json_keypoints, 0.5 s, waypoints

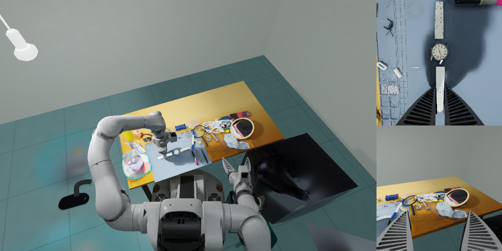R 368 -269 193, 92 0 -39, 0 -100 -1, 119. L 485 144 19, -2 0 -100, -94 -35 1, 15. Camera -169 -34 1287, 57 2 -82, 0 -100 -2
{"right": {"points": [257.5, -269.3, 239.5, 368.0, -199.3, 193.3, 368.0, -338.5, 192.2]}, "left": {"points": [486.6, 144.1, 139.0, 468.4, 137.9, 19.2, 500.9, 150.2, 18.7]}}

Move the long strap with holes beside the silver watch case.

{"left": {"points": [489.5, 142.8, 137.4, 474.5, 137.7, 17.6, 502.5, 148.1, 17.3]}}
